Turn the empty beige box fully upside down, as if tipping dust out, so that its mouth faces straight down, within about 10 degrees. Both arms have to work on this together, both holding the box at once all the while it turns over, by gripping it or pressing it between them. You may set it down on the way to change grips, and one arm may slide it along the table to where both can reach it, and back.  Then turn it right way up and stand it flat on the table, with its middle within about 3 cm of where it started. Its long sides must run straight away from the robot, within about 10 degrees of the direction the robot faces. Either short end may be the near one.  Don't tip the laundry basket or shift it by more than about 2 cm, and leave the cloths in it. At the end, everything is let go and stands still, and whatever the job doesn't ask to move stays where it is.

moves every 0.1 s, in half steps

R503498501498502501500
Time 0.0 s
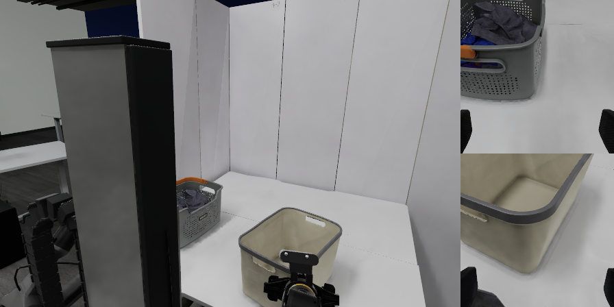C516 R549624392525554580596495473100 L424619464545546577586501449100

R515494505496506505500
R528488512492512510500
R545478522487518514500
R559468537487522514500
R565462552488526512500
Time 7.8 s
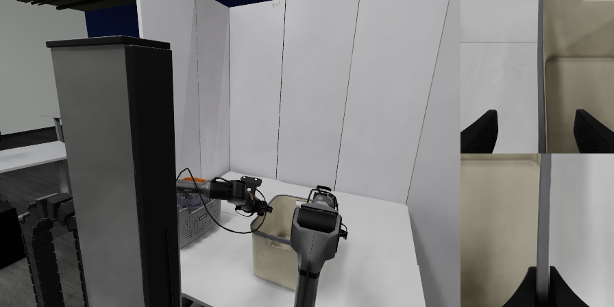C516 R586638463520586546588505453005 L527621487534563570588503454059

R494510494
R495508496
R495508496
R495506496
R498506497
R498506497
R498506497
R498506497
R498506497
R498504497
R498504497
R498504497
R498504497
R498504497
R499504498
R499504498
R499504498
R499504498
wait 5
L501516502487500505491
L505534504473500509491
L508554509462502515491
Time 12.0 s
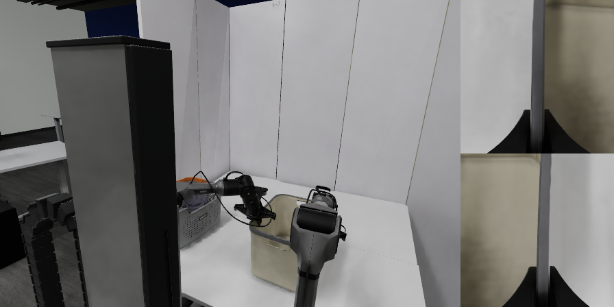C516 R584639461518587546587508451005 L530638491526585546588499452006

R508388533554492478496 L501378513550496482496
R514364547563490470496 L504356523556494477496
R518370547556490469496 L507374519543494475495
R517390537541490471496 L508404514529496478495
R515412526529492474496 L507432508515498482495
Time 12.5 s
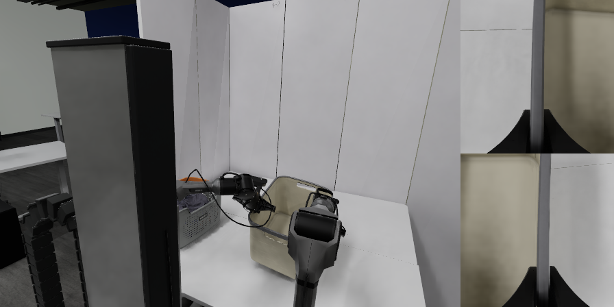C516 R584631465520576562587515453005 L529626494528572564588507454006

R514424520524492477496 L508446502510500485495
R514424520522492478496 L508446502510500485495
R514422520522492478496 L508446502509500483495
R514428520520492479496 L508452502508500486495
R511442519517494481496 L506464503505500488495
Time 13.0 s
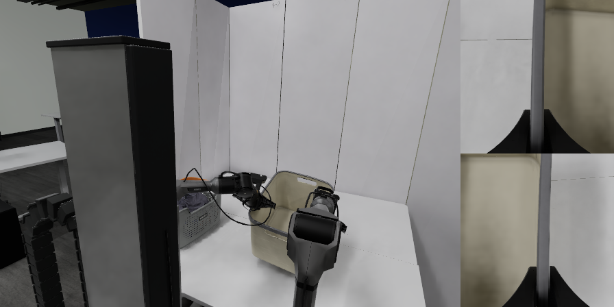C516 R584626465522572566588514454005 L530621494530568567589506454006

R508462514513494486496 L505478501502500492495
R506478510507496489496 L503492498
R504488507504496491496 L502500496
R501492506501496495496 L501504495
R500494504 L500504496
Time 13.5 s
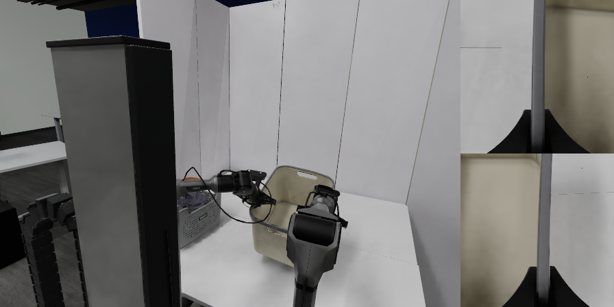C516 R585622466524568569589513456005 L531619495532566568589504454005

R499496503 L500504496
L501506497
L501506497
L501504497
L501504497
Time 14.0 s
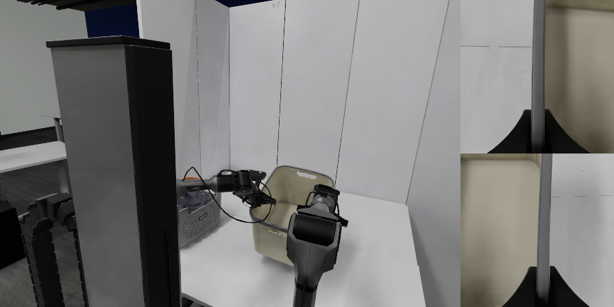C516 R585622467525568569589512456005 L530619495532566568589503455005

L501504497
hold
R498472508516500495496 L499466503515500498496
R497442515533500492496 L497428506531500493496
R494412522545500490496 L493394509545500490496
R493394523553500488496 L491372508554500489496
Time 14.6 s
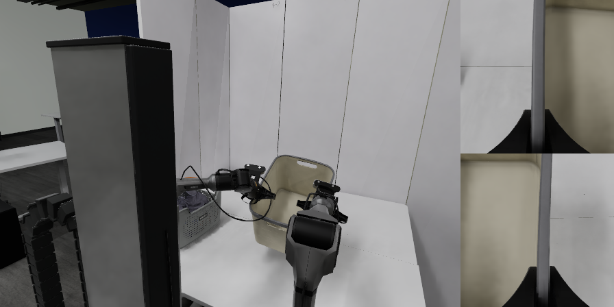C516 R585613469527555579590515459005 L530608496534555576589506456005

R489388520553502488496 L487362505555502491496
R485388518552502490496 L485362502555504491496
R480386514551504491496 L483358498554506494496
R480382509551506491496 L484354496554508494496
R477380504549508492496 L485350490553510495496
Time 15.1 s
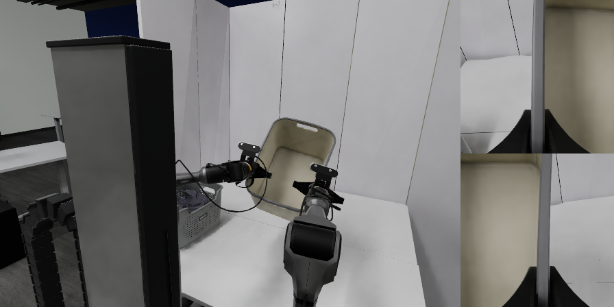C516 R582589473532522592591522464005 L526579499538523589589515458005

R478378501549510492496 L486348487553512495496
R473378497547512493496 L485346486553514495496
R471376494545514494496 L486346485553518495496
R469374490541516495496 L484346481551520496496
R468376489538516494496 L485348479549520497496
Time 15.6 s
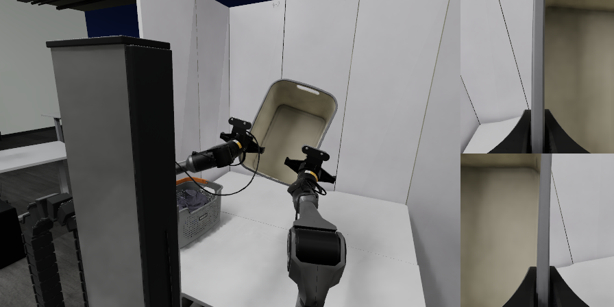C516 R575563473540488591589528465005 L521548499546493589587524457005

R463380484536516495496 L481352476547522498496
R460384484535516496496 L480356474545522497496
R453388483534516494496 L477362472545522497496
R450392485531516493496 L472366472542522496496
R444396484531516493496 L466372469542520496496
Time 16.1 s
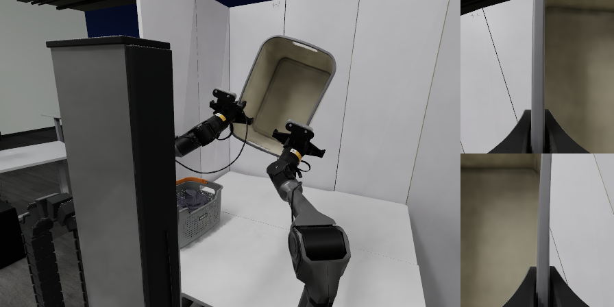C516 R565534466549461578586532461005 L513516495556466576583530453005

R440398484530516492496 L463376468541520495496
R435402485531516489496 L458382464542522492496
R433404481533516485496 L455386459543522491496
R430408479534516483496 L451394452544522488496
R425408474535516480496 L448398447545520485496
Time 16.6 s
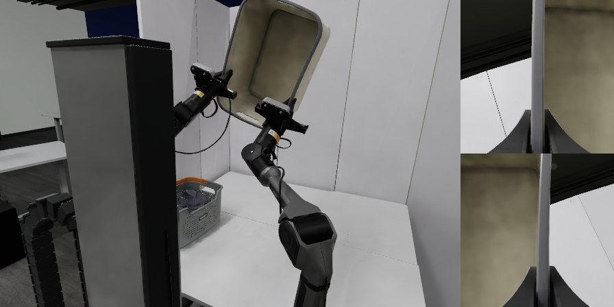C516 R550510458554438557584534458005 L500489488560442555580534450005

R425412470534514475496 L445406442545520483496
R424416466535514473496 L442412437546520480496
R425424463534514471496 L442424432545518478496
R424426461535512468496 L440430429545518478496
R431438461531510470496 L446444427541514479496
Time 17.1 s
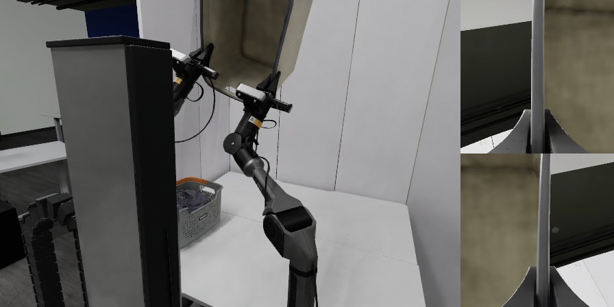C516 R535491445547417530584532457005 L485470475553420528579535450005

R438450465527510470496 L452456431537514481496
R450462474520508474496 L467470443530510485496
R455466475518506476496 L470478445528510484496
R456466472517506474496 L468482442527508482496
R459468478514506473496 L473486446524508481496
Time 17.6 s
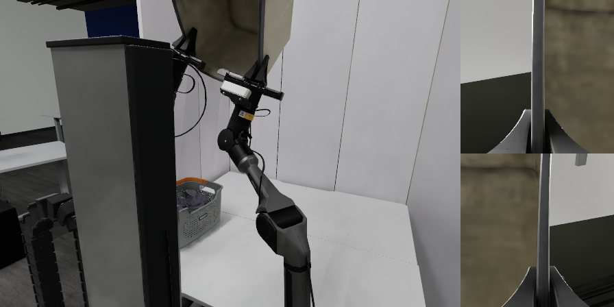C516 R525482431535407507586529457005 L474462461542409505581535452005

R461468472513506471496 L474490443525508479496
R460466468515506470496 L475492441525506479496
R464470475512506472496 L478496446521506481496
R465470472511504471496 L478500443521506481496
R465472467510506469496 L482504441520506479496
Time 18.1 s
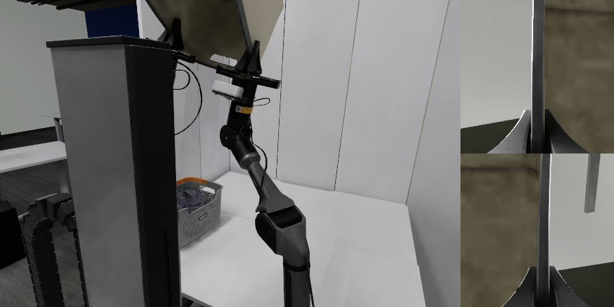C516 R517475417518402488588522457005 L464458446525404486584529454005

R469474474509506472496 L485506446519504482496
R468474470508506470496 L486510444518504480496
R466474466507506468496 L486514441517506478496
R471474471503506470496 L491516445517504481496
R469476467503506470496 L491520445516506479496
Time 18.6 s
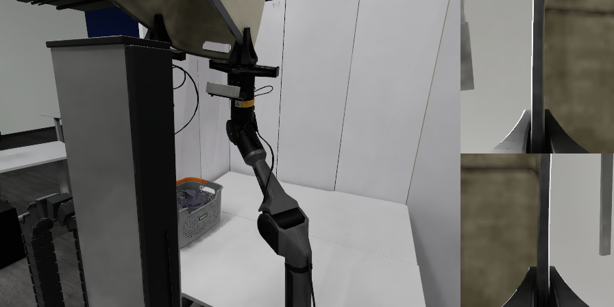C516 R509471402499404472589512457005 L456459431507405470587520455005

R469478467503508470496 L493524444514506480496
R472478468502508471496 L495524445514504480496
R481482488497506479496 L508520465509504488496
R486486496494506482496 L514520473507502491496
R488488500494506485496 L516518477504502495496
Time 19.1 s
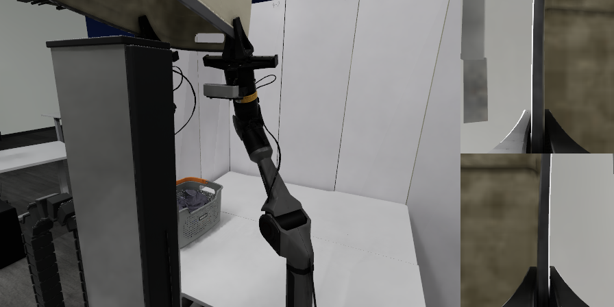C516 R504469390484409462589503455005 L449463419491409460588512454005

R491486501492506486496 L516518477504502495496
R491488505490506487496 L521516481503502498496
R494486510489506490496 L521514485502502499496
R499486522487504494496 L526510494
R501486525485504495496 L527508498498502504496
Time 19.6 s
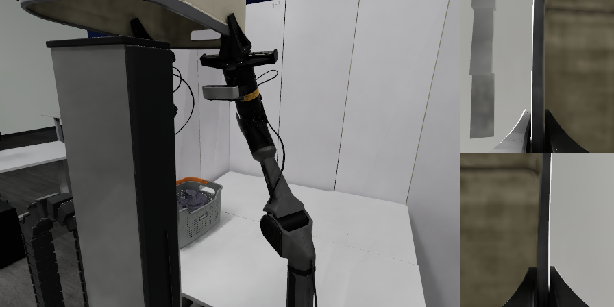C516 R501469384476413458589499454005 L447465414484412456588507453005

R501486525486504496496 L530508499499502505496
R500484523486504496496 L527508496500502504496
R500484521485504495496 L526508494499502503496
R500484521485504495496 L527508496
R504484527485504497496 L531506501499502505496
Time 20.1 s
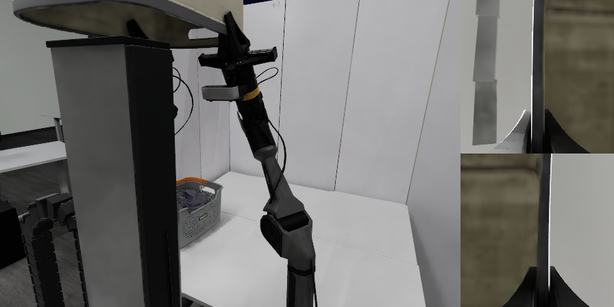C516 R500469382473414456588496453005 L446466411481414454588505453005

R505484532483504498496 L533504504497502506496
R507484535482504501496 L533502509496502509496
R508484537482504501496 L533502509496500509496
R508484537482504501496 L535502508496500509496
R508484537482504501496 L536502509496500509496
R508486537482504501496 L533502509496500509496
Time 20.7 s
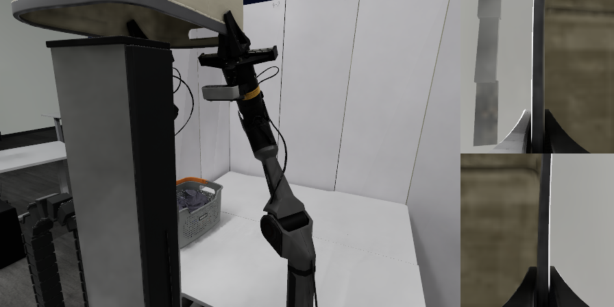C516 R500468381472414456588496453005 L446466412480413454588505453005

R506488534485504502496 L530500508496500509496
R502490531487502501496 L525502504498500508496
R499492526489502502496 L521502500
R496496521493502500496 L517504497
R495498519493502500496 L514504496
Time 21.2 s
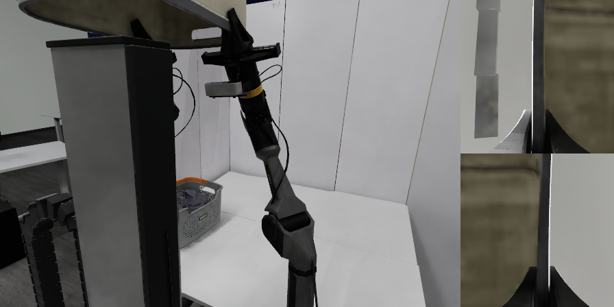C516 R501467383473413460588494453005 L447466413482412457588505453005

R496498516 L513504495
R495500515 L511504496
R495500515 L510504497
R494500513 L509504495
R494500513 L507504496
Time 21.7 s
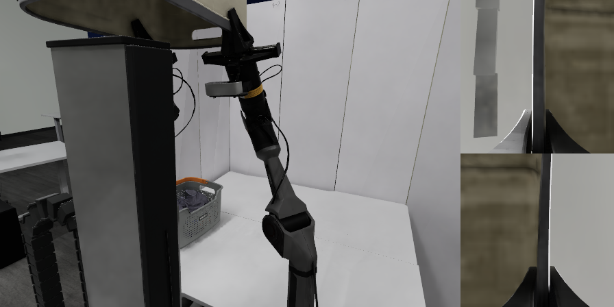C516 R501467383473412460588494453005 L448466413482412457588505453005

R495500512 L507504496
R494500510 L504502495
R494500510 L502502496
R494500510 L502502496
R496500509 L505504497
R496500509 L502502496
R496500509 L501502497
R495500507
R497500506 L502502496
R497500506 L502502496
R497500506
R497500506 L502502496
R499500505 L502502496
R499500505 L502502496
R498500504 L502502496
R498500504 L502502496
R498500504 L502502496
R498500504 L502502496
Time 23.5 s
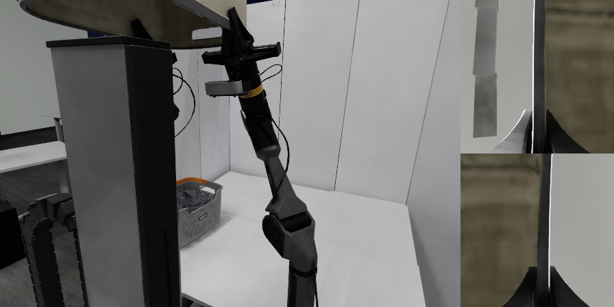C516 R502467383473412461588494453005 L448466413482412457588505453006

L502502496
L502502496
L502502496
L502502496
L503502498
R510504529496500509496 L515492521496500509496
R523506559491498519496 L527482547491498519496
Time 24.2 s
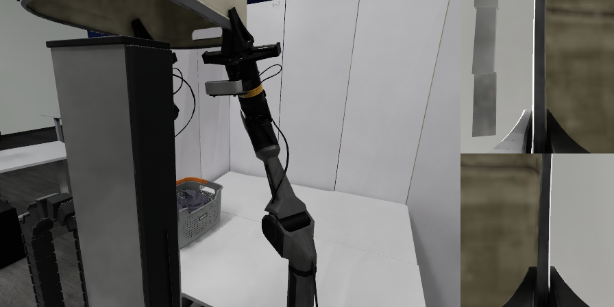C516 R502466385475411462588495453005 L448465415484411457588507453006

R532508574486498527496 L535476563486498527495
R539512582483496531496 L541476574480496530495
R540516583481496532496 L544478576479496531495
R538518580482498529496 L540482572481496527495
R539522579482498529496 L543486574478496527495
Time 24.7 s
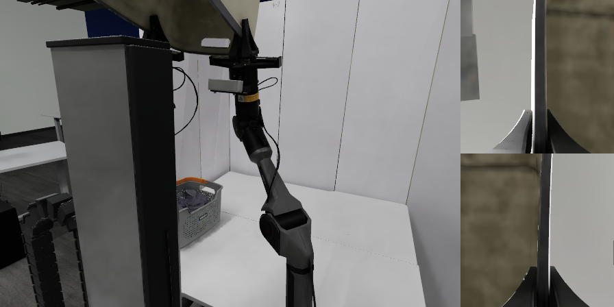C516 R509468401494404474590506456005 L455460430504405469587519454006

R539526579480496530496 L549490576477496528495
R534528575482498529496 L546492570478496527495
R535534577482496529496 L547498572478496527495
R535538577480496530496 L548502574477496525495
R532538567483498526496 L545504564478496522495
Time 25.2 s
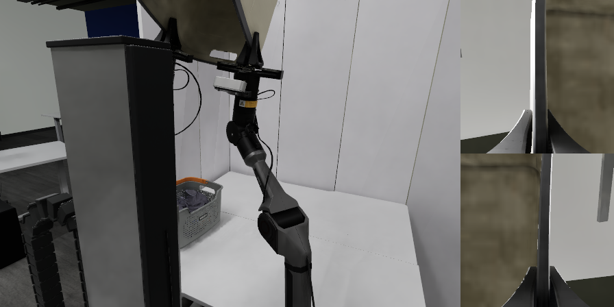C516 R517472417513401491589516457005 L464459446524404485584528453006

R535542568481496527496 L546510563478494522495
R535546568481496527496 L547514565478492522495
R531544561483496526496 L543514558480494521495
R534546561482496524496 L545518557479492519495
R533552564479494524496 L548522555477492520495
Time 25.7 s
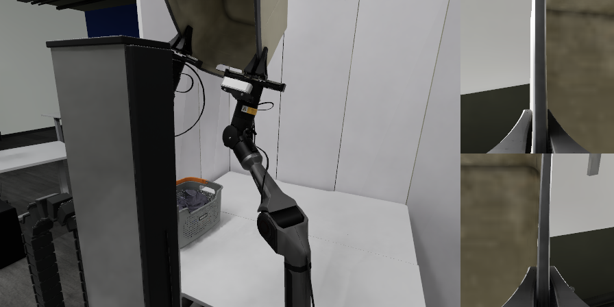C516 R525479432530405510588523458005 L473462461540409504581534452006

R530548555481496523496 L544522548481492518495
R535550549481496523496 L548526546480492517495
R536554550480496521496 L551530544480492517495
R534550543482496520496 L549530536483492515495
R536554534482496520496 L550534531481492516495
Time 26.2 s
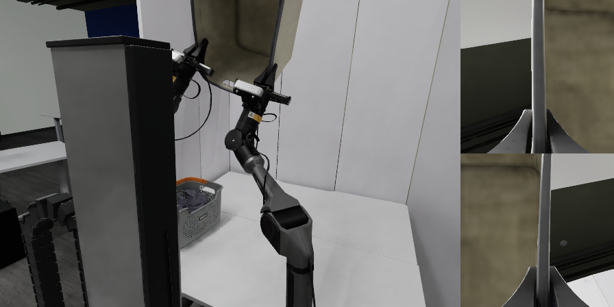C516 R534488447543415530586528458005 L483469476552418525580536451006

R535558533481496518496 L551536524482492517495
R535554528482496517496 L550536517483492515495
R536556525484494516496 L548540514485492514496
R536560523483494515496 L548544511485492514496
R539560519483494515496 L550544506486494515496
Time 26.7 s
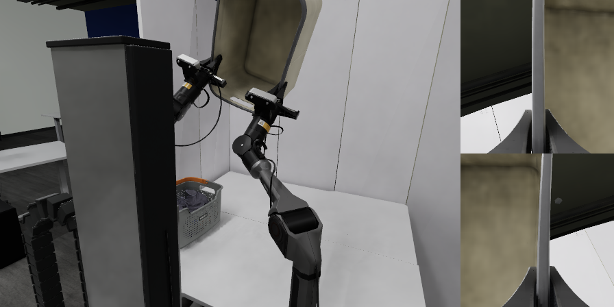C516 R545501457550429549585532458005 L494481487558432546580535451005

R539560514483494515496 L548546500487492514496
R538560510485494514496 L546546496487492514496
R539560507485494514496 L547548493487494514496
R540560505486494513496 L547550489489494513496
R539560503485494511496 L546552487489496513496
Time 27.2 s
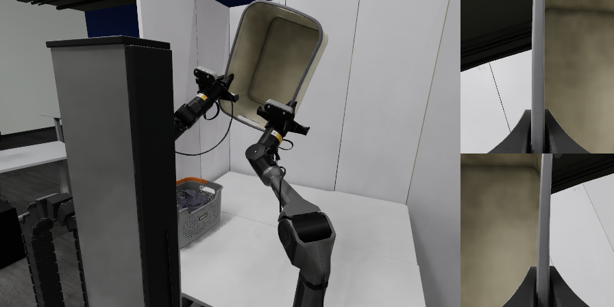C516 R555517465552446566585533460005 L504497494558449563581533452005

R539560500485494511496 L545552485489496513496
R524536490494498506496 L533528476499500510496
R523534489496500505496 L532526475498500508496
R526538489496498505496 L532532472498500508496
R532546491492496507496 L538542473494498510496
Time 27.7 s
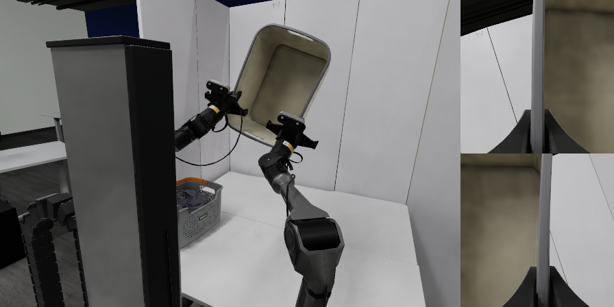C516 R562531469550459577586532461005 L510512498556462574583531454005

R525532488496500505496 L530528473498502508496
R524532486496500505496 L530528473498502508496
R526534485495500503496 L531532470498502508496
R530540485495498503496 L534542471495502507496
R522524482499500503496 L527524468500504507496
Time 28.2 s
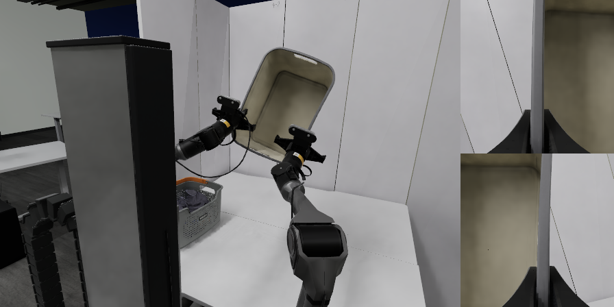C516 R569546473546474585587531462005 L516528500551475582585528456006

R522524482499500503496 L526524469500504507496
R522522482498500501496 L525526467497502506496
R527526482497498499496 L527534468494502506496
R521510481 L523518468498504504496
R520510479501502497496 L521520469496506505496
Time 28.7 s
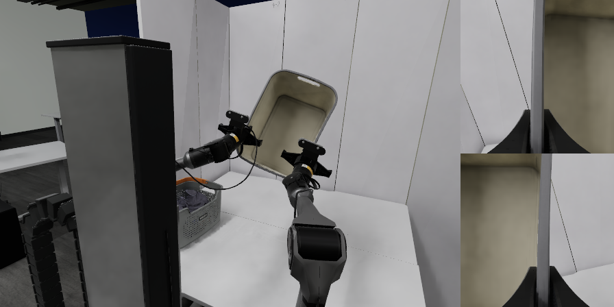C516 R574561475541489591588531464005 L520544501546487588587527458006

R520510479500502496496 L521524469493506504496
R521516481497500495496 L522534471490504503496
R517502481501502495496 L519520473492504502496
R517500481500504493496 L517522474489504502496
R516500484499502491496 L515524475488504503496
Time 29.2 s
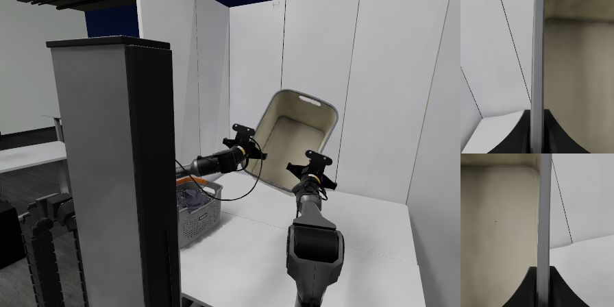C516 R578574475536504593589530465005 L523559500542499591588524459006

R517508485498502492496 L516534477485504502496
R514494485502504492496 L515518478489506502496
R514496487501504490496 L514522480488506500496
R512500488499502491496 L512526481485506502496
R513508490496500493496 L515536482482504501495
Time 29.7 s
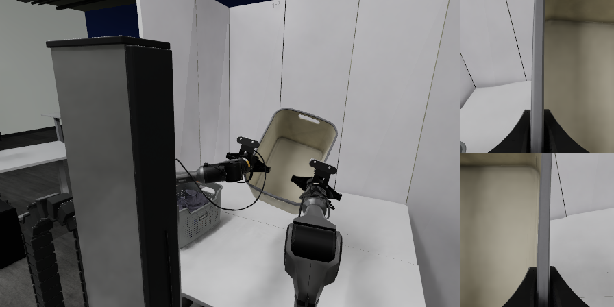C516 R581588473532519593589526464005 L526575499539514591589520459006

R512492493502502492496 L512518484487506501496
R510492494501502490496 L511520487485506502496
R509494495499502491496 L511522487482506501496
R511500496497502490496 L512532488479504500496
R508486498501502490496 L508514490486506499496
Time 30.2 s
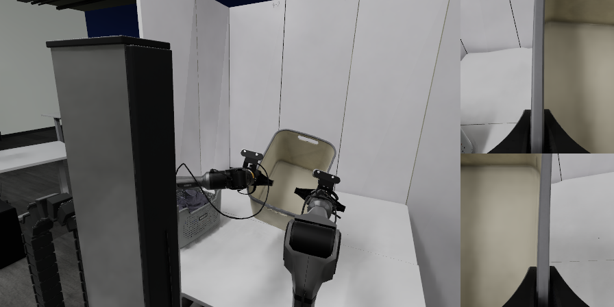C516 R583602472527537589590523463005 L528591497535530588590515459006

R508488498501504490496 L509516492484506500496
R507490500497504490496 L510520494480506502496
R509496499495504491496 L511528496476506502496
R508502502493502492496 L511536498473506502496
R506500506492500491496 L509534499473506502495
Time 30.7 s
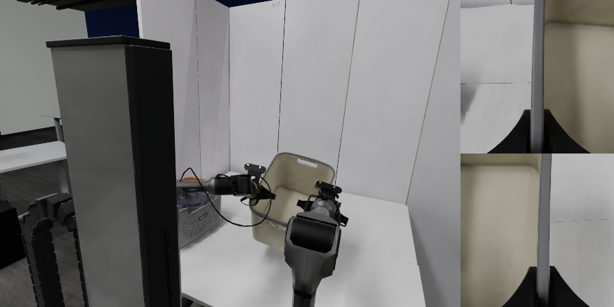C516 R585616467524557578589518459005 L530609494532550581590510458006

R504490511497500490496 L506522503475506501495
R503490512495502491496 L508522502473508502495
R503494512491502493496 L509526504471510503495
R503484517498502492496 L509512507478510501495
R500488516496502493496 L507514508475510501495
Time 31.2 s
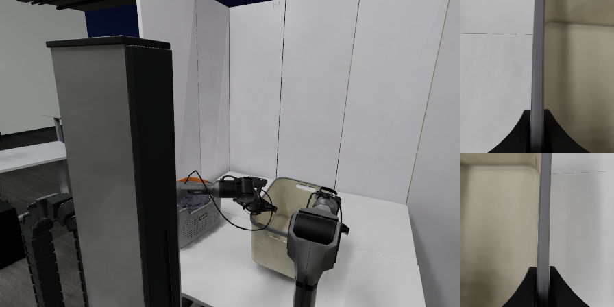C516 R585629463520576562589512456005 L530626490528570566590504457006

R498492517494504494496 L506518510473510502495
R500482523500504493496 L506504515479510500495
R499480526502504492496 L505504516479510500495
R498478529505502493496 L504500519481510499495
R498476532505502493496 L502496520483508498495
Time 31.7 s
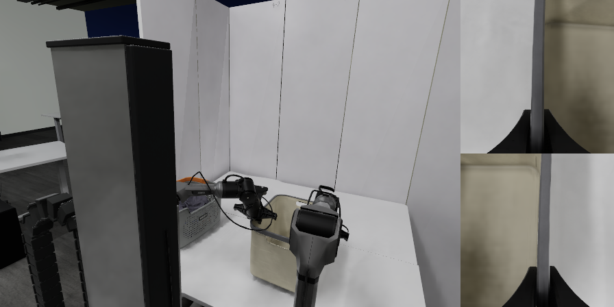C516 R585636460517586547588508453005 L530635489526582552589500455006

R498480529505502493496 L501498518484508500495
R497486527504502491496 L503504517486508499495
R496492528507502491496 L501508518487508498495
R493496527507502491496 L498510517490508499495
R493498527505502493496 L498512517490508499495
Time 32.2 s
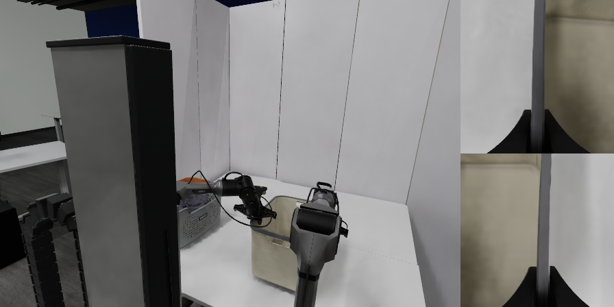C516 R585636461519588544588504453005 L531637490528584546589495455006

R493500527505502493496 L497514518490508499495
R490500527505502493496 L496514516490508499495
R490502527505500493496 L495516515488506500496
R492498526507500491496 L496512514491506501496
R494494525509500492495 L495508512491504501496
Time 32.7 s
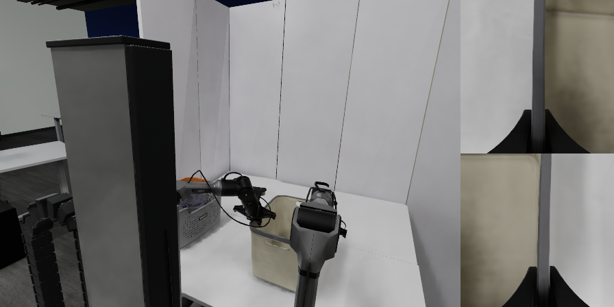C516 R585637461519589541587503451005 L531639491529585544588494453005

R494494525509498492495 L494506510491504501496
R494492525509498492495 L494506510491504501496
R494492525509498492495 L496506509491504501496
R495492524509498492495 L496504509493502500496
R496492521510498494495 L497504506493502500496
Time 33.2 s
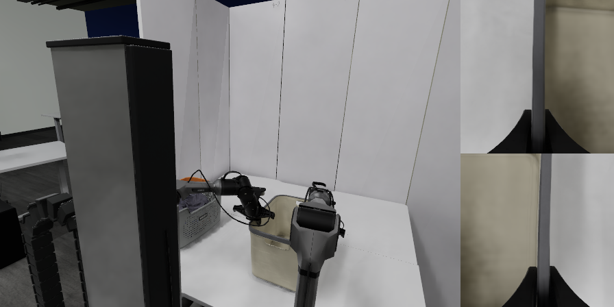C516 R584637462521589541587502451005 L530640492530586542588493452005

R498492517509498495495
R501492513507498496495
R502490511508498498495
R501492509506498499495
R501492509505498497495
R501492509505498497495
R501492509506498499495
R501492509506498499495
R501492509505498497495
R501492509505498497495
R501492509506498499495
R501492509506498499495
R501492509505498497495
R501492509505498497495 L502498499500500500534
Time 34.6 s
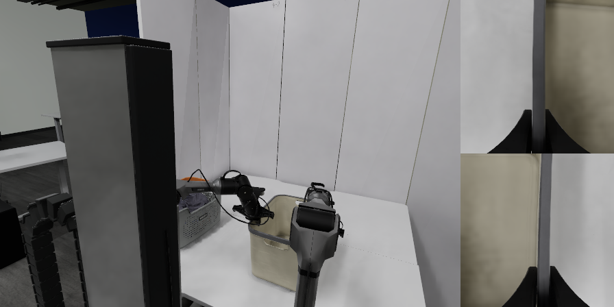C516 R584638463522589541587502451006 L530641493530586540588492453009

R501492509506498499495 L502498499500500500534
R501492509506498499495 L499498498503502501524
R502492508 L501492497504506502505
R502492508 L499492498506506503500
R504492507 L498492501505506501500
